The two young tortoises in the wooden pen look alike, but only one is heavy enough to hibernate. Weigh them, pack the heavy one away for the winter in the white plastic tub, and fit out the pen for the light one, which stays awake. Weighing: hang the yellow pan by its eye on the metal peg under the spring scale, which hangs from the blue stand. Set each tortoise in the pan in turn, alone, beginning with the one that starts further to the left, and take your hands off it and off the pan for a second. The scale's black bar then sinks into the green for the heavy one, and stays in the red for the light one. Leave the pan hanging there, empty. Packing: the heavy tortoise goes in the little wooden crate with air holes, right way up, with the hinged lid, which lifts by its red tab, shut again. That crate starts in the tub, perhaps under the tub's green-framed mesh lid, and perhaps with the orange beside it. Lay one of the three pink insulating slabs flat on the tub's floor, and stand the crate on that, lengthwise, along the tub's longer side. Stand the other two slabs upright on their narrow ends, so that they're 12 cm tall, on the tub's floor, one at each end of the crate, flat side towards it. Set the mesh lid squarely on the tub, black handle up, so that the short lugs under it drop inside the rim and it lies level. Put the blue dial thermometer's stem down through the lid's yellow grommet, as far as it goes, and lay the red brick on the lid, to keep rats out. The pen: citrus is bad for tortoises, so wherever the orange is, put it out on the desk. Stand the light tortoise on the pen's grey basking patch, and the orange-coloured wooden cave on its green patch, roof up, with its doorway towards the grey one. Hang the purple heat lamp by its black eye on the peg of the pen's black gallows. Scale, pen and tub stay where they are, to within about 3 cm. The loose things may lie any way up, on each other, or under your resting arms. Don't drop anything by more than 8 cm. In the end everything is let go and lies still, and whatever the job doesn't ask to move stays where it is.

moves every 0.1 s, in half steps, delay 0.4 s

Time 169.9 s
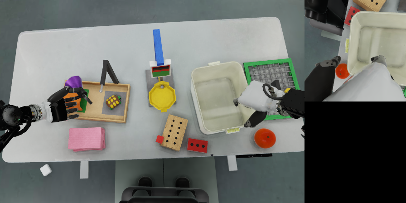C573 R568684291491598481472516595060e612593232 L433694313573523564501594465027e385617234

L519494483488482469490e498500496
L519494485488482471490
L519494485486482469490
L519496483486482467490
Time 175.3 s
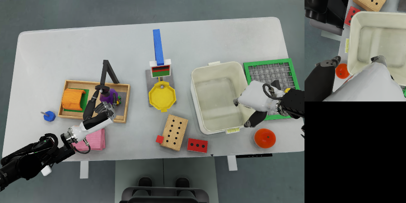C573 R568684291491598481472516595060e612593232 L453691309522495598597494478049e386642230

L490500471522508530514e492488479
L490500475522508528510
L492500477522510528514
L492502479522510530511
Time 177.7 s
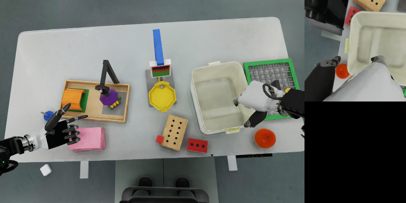C573 R568684291491598481472516595060e612593232 L434689289591487540516599497091e380623220

L472494494522518526500
L474494494524516526500
L476496494524516524500
L479496492522518524500
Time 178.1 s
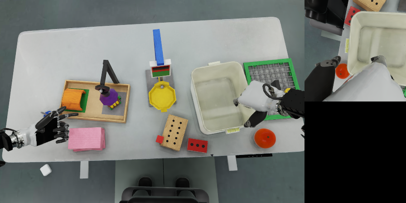C573 R568684291491598481472516595060e612593232 L429688288597500526497599512091e380620218

L479498492522518524500
L479498492524518524500
L483500491526518524500
L485500491524518522500
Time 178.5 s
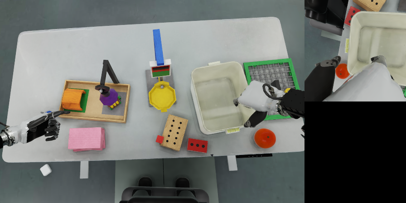C573 R568684291491598481472516595060e612593232 L424688286598515514482594530091e380618216

L487502489524518522500
L489504489524518522500
L491504487524518522500
L493506487524518522500
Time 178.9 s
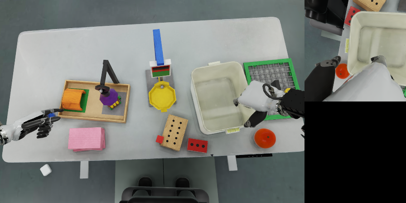C573 R568684291491598481472516595060e612593232 L419688285595530505471582550091e380615214

L495508488524520522500
L495512488524520522500
L495516486525520520500
L497520484523520520500
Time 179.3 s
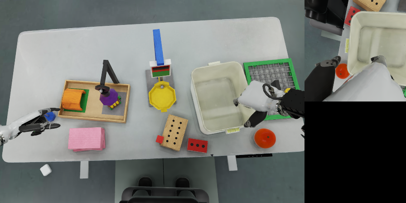C573 R568684291491598481472516595060e612593232 L417688283589545500467565568091e380613212

L497522484523520520500
L499524486523520520500
L499530486520522522500
L499532486521522520500
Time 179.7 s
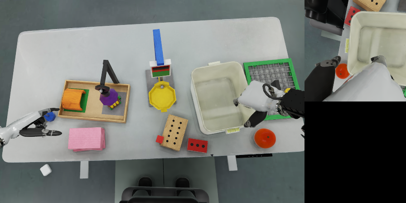C573 R568684291491598481472516595060e612593232 L416691281580559498469545584091e380611210

L501536486521524518500
L501544486521524520500
L499546488521522520500
L499544488515520515500
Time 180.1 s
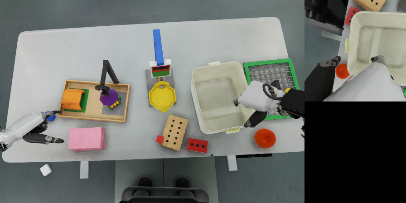C573 R568684291491598481472516595060e612593232 L415696280569572498477525594091e380612210

L499536490509516511500
L500530494507512509500
L500526494506508506500
L501524492504508504500
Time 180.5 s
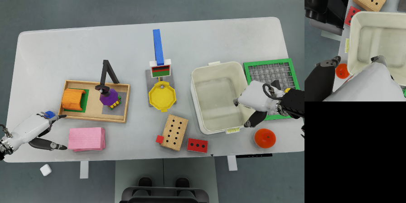C573 R568684291491598481472516595060e612593232 L414704278558581499491508599091e380615212

L501522492504508504500
L500520494504506504500
L500520494504506504500
L500520494504506504500
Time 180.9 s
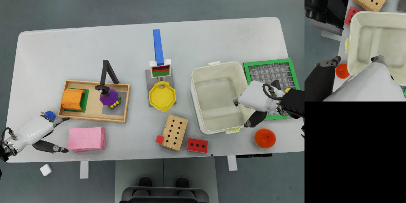C573 R568684291491598481472516595060e612593232 L414708278554584500498502600091e380618214

L500516494
L500508494
L502504494
L502504494
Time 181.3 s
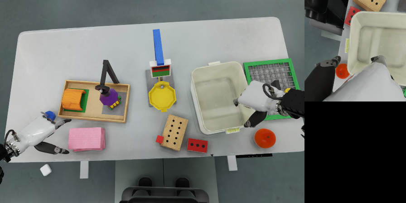C573 R568684291491598481472516595060e612593232 L413712278551586501502498600091e380620215

L502504494
L500504494
L500502496
L502502498
hold
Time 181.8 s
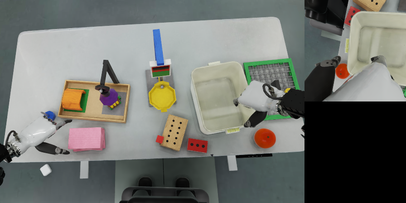C573 R568684291491598481472516595060e612593232 L413712277550586501503498600091e380620215

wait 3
L508512499
L514522499
L518524497
L514518499
L510514499
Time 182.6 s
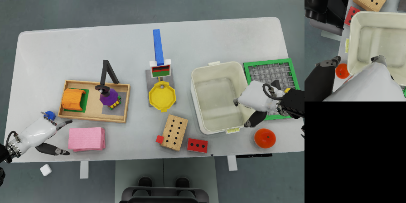C573 R568684291491598481472516595060e612593232 L414713277550586500503498600091e380621215

L508512501
L506512500
L506512500
L506514500
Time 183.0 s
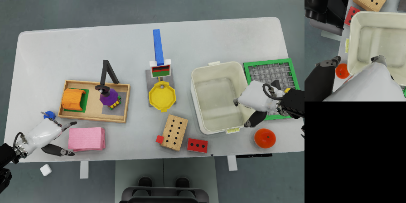C573 R568684291491598481472516595060e612593232 L417717276551586500503498600091e380624217

L504510500
L502504500500500502465
L500500502500500502465
L500498500500500500484
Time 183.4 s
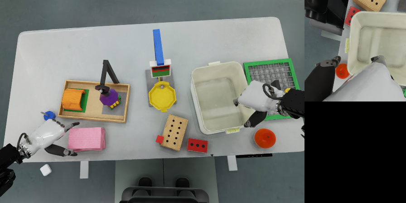C573 R568684291491598481472516595060e612593232 L418720276551586500503498600091e380626217

L498498500500500500486
L498498502500500500486
L498498502500500500486
hold
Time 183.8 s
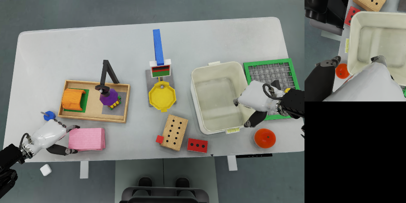C573 R568684291491598481472516595060e612593232 L419721276550586500503499600073e380626218

hold
hold
hold
L508474503
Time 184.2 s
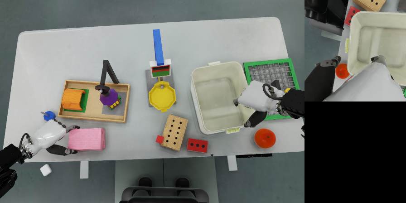C573 R568684291491598481472516595060e612593232 L418720276550586500503499600073e380625217

L516448501498500500490
L538446507496502502490
L555458510494504502490
L542474507
L544484507498504500490
L556490506496504504490
L578488508496506502490
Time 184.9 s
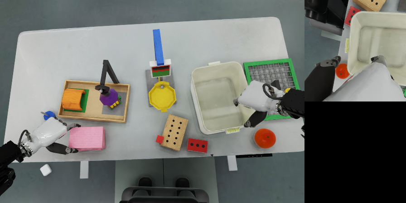C573 R568684291491598481472516595060e612593232 L425712277550587495504503600073e380620216

L578490508496506500490
L578488504496508500490
L576488504496506502490
L578484504496506502490
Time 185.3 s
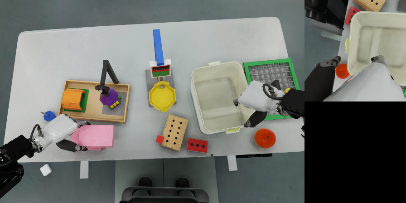C573 R568684291491598481472516595060e612593232 L435710278548587492505507600073e380621218

L578482502496506500490
L578478504496506502490
L576476504494506502490
L578472506494508502490
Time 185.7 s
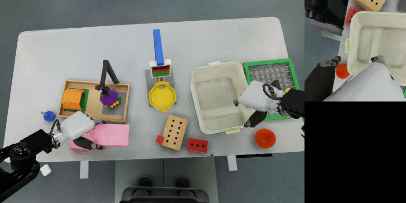C573 R568684291491598481472516595060e612593232 L449708278546588486508511599073e381624223

L574472506494506502490
L576470508494506502490
L576472508492508503490
L550482506496506502490
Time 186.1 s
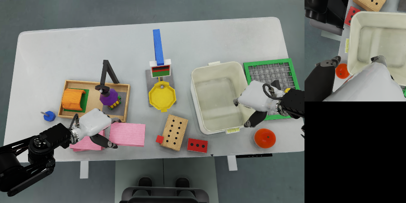C573 R568684291491598481472516595060e612593232 L463704279543588481511517598073e384628232

L544488505498506500490
L544492503494504502490
L550488504494506502490
L530492504
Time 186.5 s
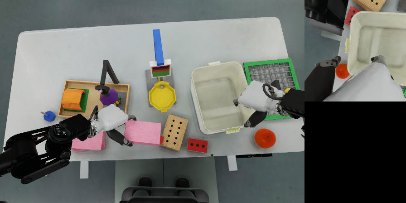C573 R568684291491598481472516595060e612593232 L475700280541588475514522597073e390632242

L524498502498502502490
L524502500
L526502498498504502490
L520502497
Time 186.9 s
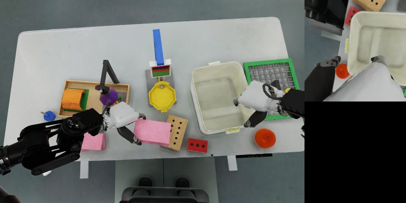C573 R568684291491598481472516595060e612593232 L482699281539587470516526595073e395633248

L518502499496502502490
L518504497e519492519
L518504499498502502490e519490517
L514502499
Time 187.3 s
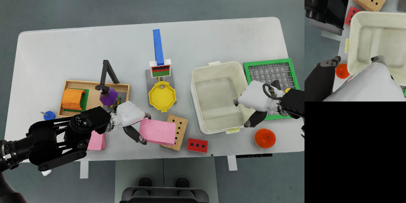C573 R568684291491598481472516595060e612593232 L486699281537587468516528595073e398634251

L510500499
L504502498
hold
hold
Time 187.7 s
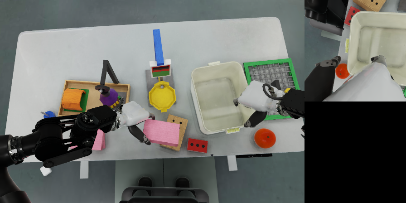C573 R568684291491598481472516595060e612593232 L489700281536587466516530594073e401633254

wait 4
R492498503e496498506
R469496514500502502500e487496519
R436494525502506504500e471492538
R410500523500508504500e458492555
R387506512496508504500e443494566
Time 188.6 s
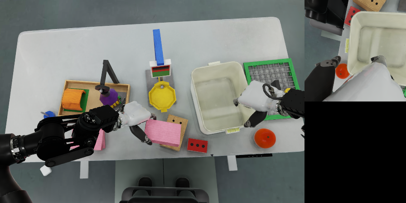C573 R568684292491598481472515595060e611593234 L490700281536587466517530594073e402633255

R374518495490508503500e432500573
R372530474486508503500e426508575
R377540453480506499500e423514568
R390542436478504496500e425518561
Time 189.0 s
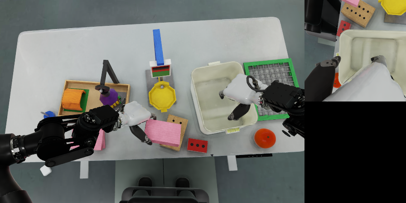C573 R551682297485597483479513597060e604592242 L490700281536587466517530594073e402633255

R413542429478502494500e432520549
R437534435482502495500e447518534
R463522455488500495500e466514522
R486512479494498498500e485506509
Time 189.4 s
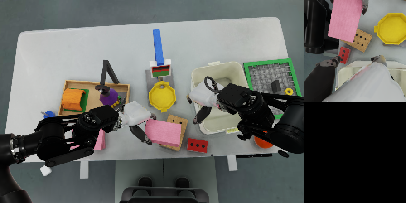C573 R526687291481595474486524596060e591594254 L490700281536587466517530594073e402633255

R498506494
hold
hold
hold
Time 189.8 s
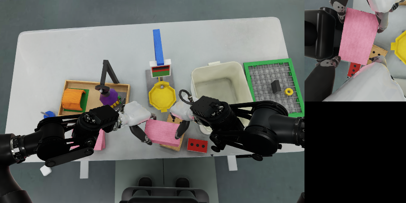C573 R517692282484593466487532594060e583596260 L490700281536587466517530594073e402633255

R500500500500500500534
R500500500500500500534
R500500500500500500518
hold
hold
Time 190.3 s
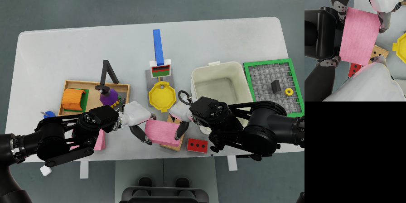C573 R517692282484592465487533594075e582597260 L490700281536587466517530594073e402633255

hold
hold
R498506498
R498512496
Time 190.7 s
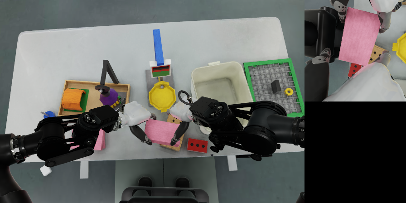C573 R517692282484592465487533594092e582597260 L490700281536587466517530594073e402633255

R498516494
R498514494
R498514494
R498512496e486496503
R498510496e484492503
R494504498
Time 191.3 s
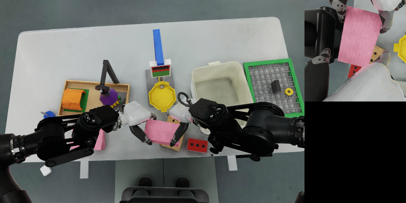C573 R517694281484592465487533594092e581598261 L490700281536587466517530594073e402633255

R498504498
R498506498
R498508496
R498508496
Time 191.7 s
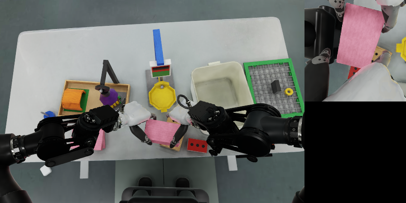C573 R516696280484592465487533594092e580598261 L490700281536587466517530594073e402633255

R500510496
R500510498e486496503
R498510496e482494503
R494504498
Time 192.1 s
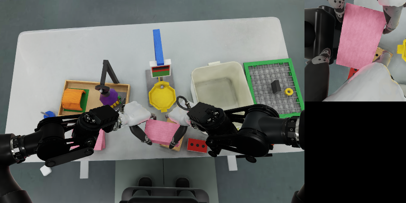C573 R516698279484592465487533594092e579598262 L490700281536587466517530594073e402633255

R496506498
R498504498500500500466
R500502498500500500466
R500502500500500500485
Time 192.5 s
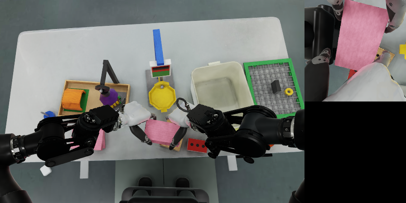C573 R516700279484592465487533594092e577598262 L490700281536587466517530594073e402633255

R502502500500500500485
R502502500500500498485
hold
hold
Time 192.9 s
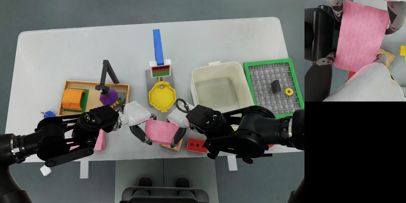C573 R515700279483592465487533594076e576598263 L490700281535587466517530594073e402633255

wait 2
L500498500498500500523
L500498500498500500523
L500498500500500500515
R496498500
R496498500
R496498502
R498498502
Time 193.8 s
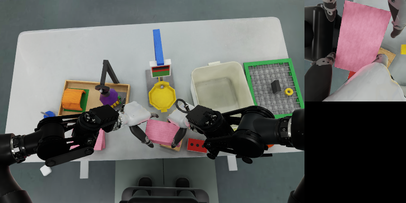C573 R516700279484592465488533594076e576598263 L490700280535587465517531594090e402633255

L491478511
L481456519
L460444521
L443446514
L436464503
L438478493
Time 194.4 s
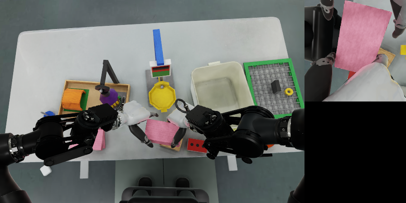C573 R516700279484593465488533594076e576598263 L488696282535587465517531594090e400631253

L437488489
L435492489
L434492493
L434492495500498498500
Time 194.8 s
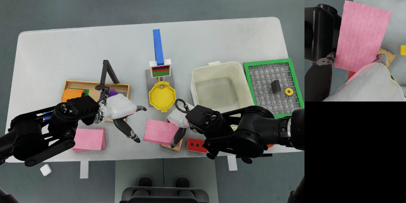C573 R516700279484592465488533594076e576598263 L477688283536587466517530594090e393624246

L440494500
L446496500500498502500
L458498499
L476500500
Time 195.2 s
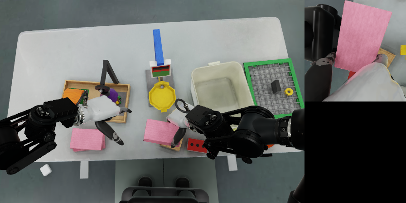C573 R516700279484592465488533594076e576598263 L465685281536587466518529594090e387620237

L480502501
L478502498
L478502498
L480504499
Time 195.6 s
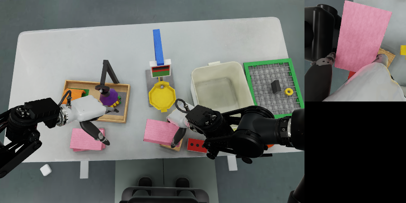C573 R516700279484592465488533594076e576598263 L457684281536587467517529594090e384618231

L482504497
L482504497
L484504499498498502500
L486504499
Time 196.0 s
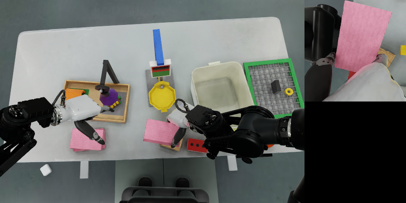C573 R516700279484592465488533594076e576598263 L453684281536587466518529594090e383617229

L492504497
L496502498
hold
L500504498
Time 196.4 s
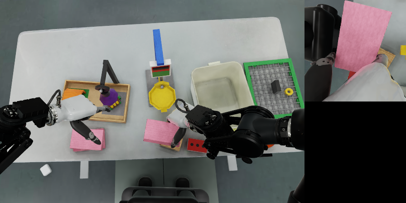C573 R516700279484592465488533594076e576598263 L450684281535587466517529594090e383617228

L500502498
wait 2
R502510494500502498490
R503520488500504496490
R505530482498506494490
R505522486
R512486495496514494490e485470491
